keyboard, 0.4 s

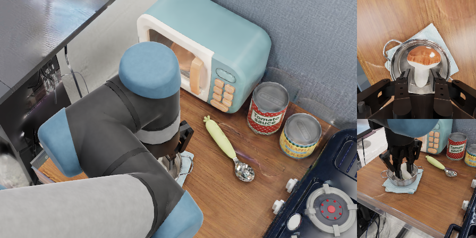R -36 801 372, 0 100 -1, 82 1 57, 33. Camera 847, 0 86 51, 100 0 0

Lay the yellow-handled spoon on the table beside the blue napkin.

> r20
